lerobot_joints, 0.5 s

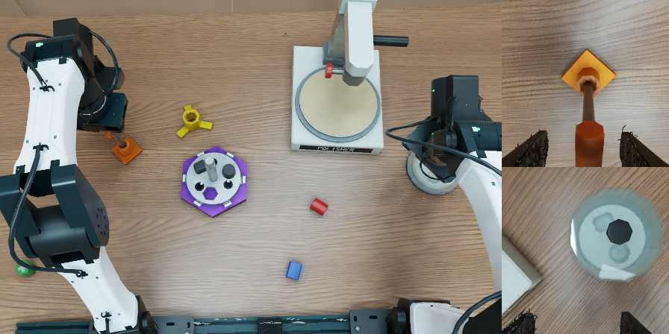R joints -1 82 66 -55 13 44, 310 -304 158, 31 -25 -92, -74 -67 -7, 49. L joints 9 118 105 -77 0 15, 390 311 125, 0 0 -100, -11 -99 0, 43. Camera 26 45 903, 33 -1 -94, -3 -100 1
{"right_j1.pos": -1.5, "right_j2.pos": 82.3, "right_j3.pos": 66.1, "right_j4.pos": -54.9, "right_j5.pos": 13.2, "right_j6.pos": 43.8, "right_grip.pos": 55, "left_j1.pos": 8.9, "left_j2.pos": 117.7, "left_j3.pos": 104.9, "left_j4.pos": -77.1, "left_j5.pos": -0.3, "left_j6.pos": 15.0, "left_grip.pos": 48}

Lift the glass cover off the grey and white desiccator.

{"right_j1.pos": -14.8, "right_j2.pos": 98.1, "right_j3.pos": 77.3, "right_j4.pos": -60.2, "right_j5.pos": 7.5, "right_j6.pos": 37.5, "right_grip.pos": 56, "left_j1.pos": 8.9, "left_j2.pos": 117.7, "left_j3.pos": 104.9, "left_j4.pos": -77.1, "left_j5.pos": -0.3, "left_j6.pos": 15.0, "left_grip.pos": 50}
